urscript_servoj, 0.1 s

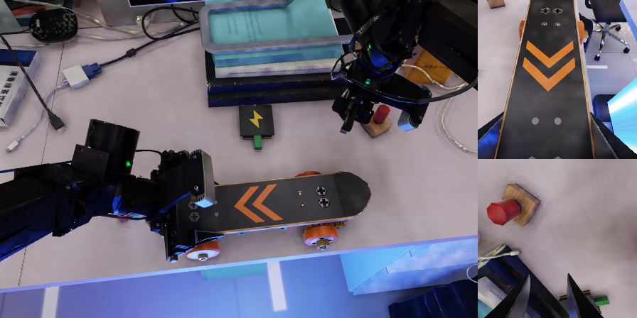R joints 11 122 109 -68 3 134, 445 -217 91, 15 -3 -99, -83 54 -14, 35. L joints -23 100 56 -14 46 53, 294 34 69, 0 -81 -58, -100 -1 1, 80. Camera 77 17 605, 49 -5 -87, -11 -99 0
servoj([0.1867, 2.1278, 1.9107, -1.1850, 0.0465, 2.3450]) # right
rq_move(154) # right
servoj([-0.4097, 1.7497, 0.9724, -0.2472, 0.8067, 0.9238]) # left
rq_move(21) # left

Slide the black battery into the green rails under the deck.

servoj([0.2765, 2.0799, 1.7898, -1.0453, 0.0993, 2.3379]) # right
rq_move(153) # right
rq_move(142) # left
